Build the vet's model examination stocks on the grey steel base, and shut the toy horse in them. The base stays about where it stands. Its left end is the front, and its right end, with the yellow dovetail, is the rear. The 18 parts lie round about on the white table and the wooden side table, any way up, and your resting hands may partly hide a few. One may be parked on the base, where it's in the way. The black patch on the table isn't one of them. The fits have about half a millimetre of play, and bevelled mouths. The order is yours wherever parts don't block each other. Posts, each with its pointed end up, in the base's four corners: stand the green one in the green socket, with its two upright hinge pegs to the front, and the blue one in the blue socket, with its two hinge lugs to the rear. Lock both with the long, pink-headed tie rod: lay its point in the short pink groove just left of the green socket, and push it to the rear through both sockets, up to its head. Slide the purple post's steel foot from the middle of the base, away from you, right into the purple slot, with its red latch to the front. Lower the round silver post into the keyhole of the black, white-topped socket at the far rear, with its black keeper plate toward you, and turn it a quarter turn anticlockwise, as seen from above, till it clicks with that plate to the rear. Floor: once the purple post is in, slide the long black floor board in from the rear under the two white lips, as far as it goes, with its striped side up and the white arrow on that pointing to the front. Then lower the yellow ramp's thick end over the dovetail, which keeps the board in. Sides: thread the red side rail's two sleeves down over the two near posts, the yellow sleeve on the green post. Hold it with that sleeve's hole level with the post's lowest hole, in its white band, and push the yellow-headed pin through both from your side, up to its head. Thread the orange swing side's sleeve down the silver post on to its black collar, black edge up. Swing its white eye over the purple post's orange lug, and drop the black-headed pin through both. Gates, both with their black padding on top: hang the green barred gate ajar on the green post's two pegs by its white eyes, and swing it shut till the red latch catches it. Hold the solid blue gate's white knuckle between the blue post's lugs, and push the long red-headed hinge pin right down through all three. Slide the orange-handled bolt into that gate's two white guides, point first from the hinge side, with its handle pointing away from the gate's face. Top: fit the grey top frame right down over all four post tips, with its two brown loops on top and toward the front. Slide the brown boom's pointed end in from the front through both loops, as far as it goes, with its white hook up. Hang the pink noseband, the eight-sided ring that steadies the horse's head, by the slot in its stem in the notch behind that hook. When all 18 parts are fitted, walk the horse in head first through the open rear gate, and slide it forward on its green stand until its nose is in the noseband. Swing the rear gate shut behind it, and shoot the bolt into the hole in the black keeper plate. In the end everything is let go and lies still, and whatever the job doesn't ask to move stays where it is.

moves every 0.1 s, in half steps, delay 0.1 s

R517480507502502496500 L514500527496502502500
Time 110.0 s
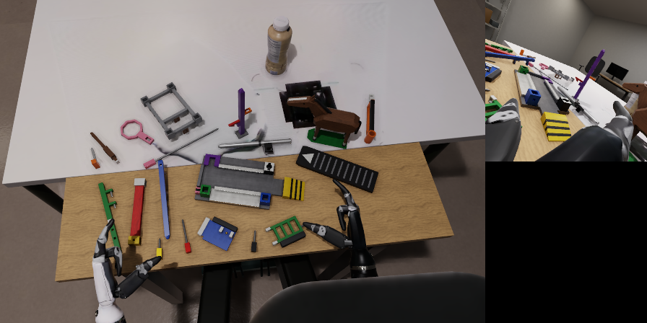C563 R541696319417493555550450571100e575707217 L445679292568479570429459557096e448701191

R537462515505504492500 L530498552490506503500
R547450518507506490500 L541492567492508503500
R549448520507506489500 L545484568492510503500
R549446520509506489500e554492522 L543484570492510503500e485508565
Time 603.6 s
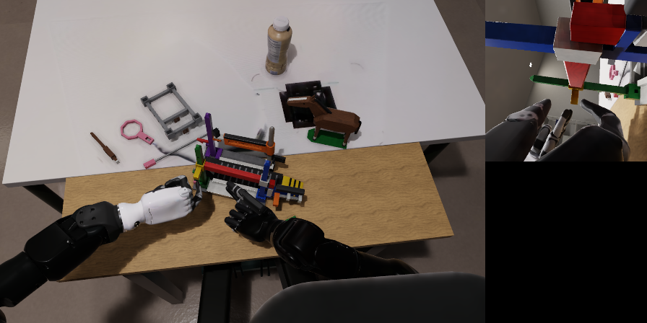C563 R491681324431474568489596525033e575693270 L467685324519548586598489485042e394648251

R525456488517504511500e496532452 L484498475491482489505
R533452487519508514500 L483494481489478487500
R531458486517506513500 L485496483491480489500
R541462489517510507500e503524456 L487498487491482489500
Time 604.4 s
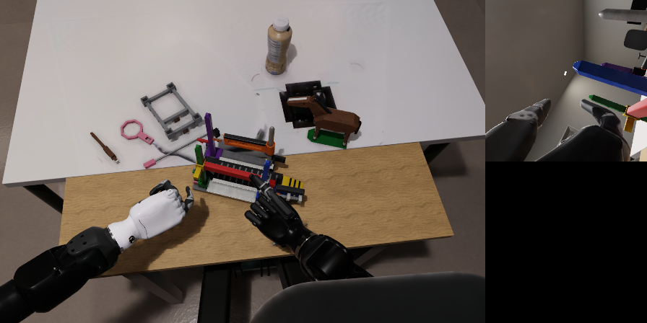C563 R505665321444451566486585551033e577700257 L461683320504558581596475513043e391649243

R557482494514516497500e502520452 L490500503489484491500
R561488495513518493500e496522448 L491500507487484491500
R569488491513524493500 L489500515485480487500
R553494492508518495500 L493498513489484489500
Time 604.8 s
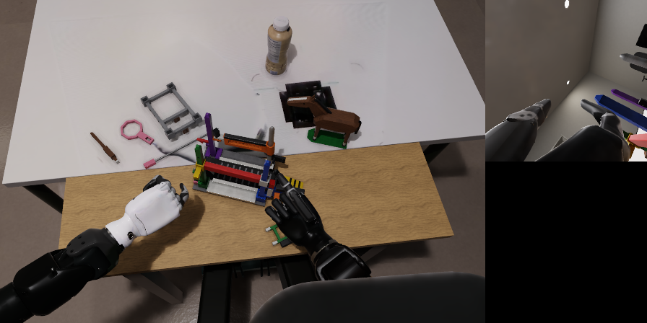C563 R518660320451445567498578562033e579702251 L458684321498567574591470530044e391649243

R553496490509518491500 L496498520487484487500
R567492491513524485500e501514456 L496498526483480485500
R551496492509518491500e491514457 L498494524491486489500
R553498490507520490500 L502494528489486487500
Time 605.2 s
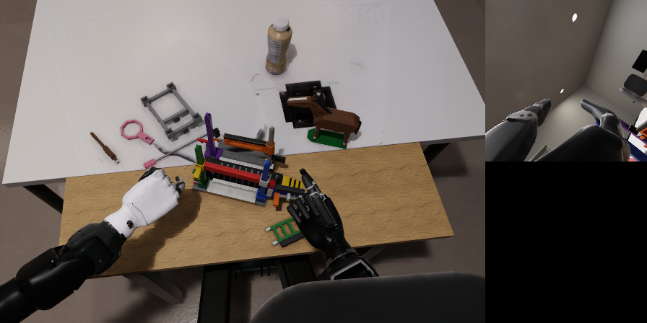C563 R530657319456443569514572568034e580704243 L457684325496575566582465545044e393650246

R561490489511524485500 L503500534481482482500
R545494491507518490500e479510460 L506494529489488487500e515518519
R541494491507518490500e477510462 L508494529489490487500e516518521
R551486488511524487500 L506504531479486482500
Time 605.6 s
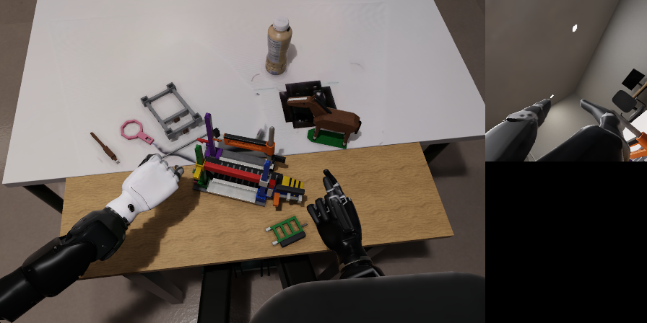C563 R540655317461441571531564570034e579706238 L457684331498583556573463557044e395652250

R555476484515524483500 L505510533473484482500
R551472484518524481500 L511504533475486482500
R545466485523522482500e490504473 L512504531473486482500
R535462485525518482500e486506473 L512506527473488482500
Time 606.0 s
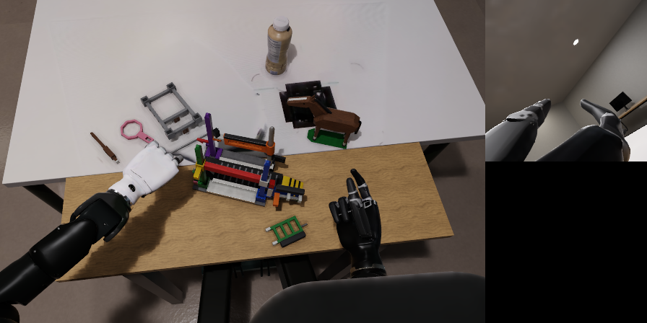C563 R550647314464435567550547573034e578707234 L457686336505593538560467573044e398654255

R521482490511512491500 L509500519485494489500
R517484491511510493500 L509502515487496491500
R521478492517510491500 L509506511483496489500
R521478492517510491500 L509506513483496491500
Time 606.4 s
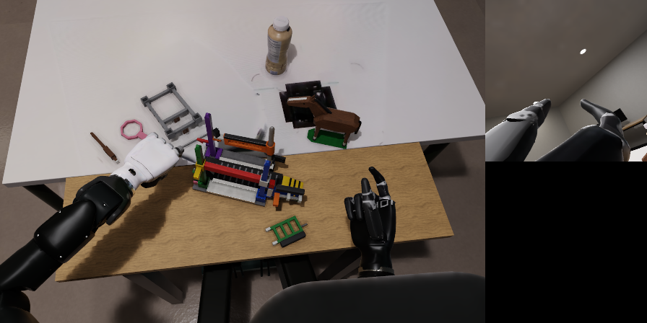C563 R553643312465431563557537573034e578707232 L458687338511595528555471578044e401654258

R516490495509508493500e497502490 L507502511490498495500
R512492497506506494500e495502490 L507500509492500495500
R512492497506506494500 L508502505489500493500
R510492497508504495500 L506502504490498493500
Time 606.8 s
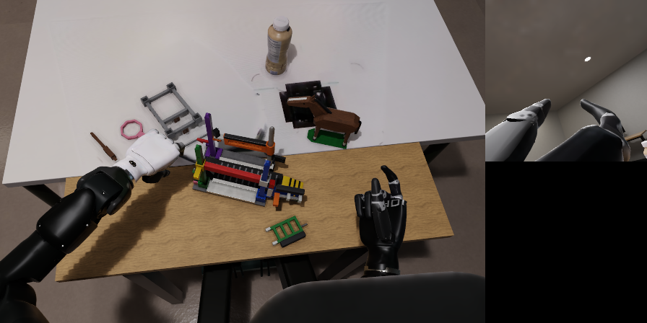C563 R556640311464428560562530573034e579707231 L459688340514597520552475582044e402654261

R510492497508504495500 L506500506492500495500
R512494497506506494500 L506502504490500495500
R512492497506506494500 L506502504490500495500
R510494497506504494500 L506502504492500495500
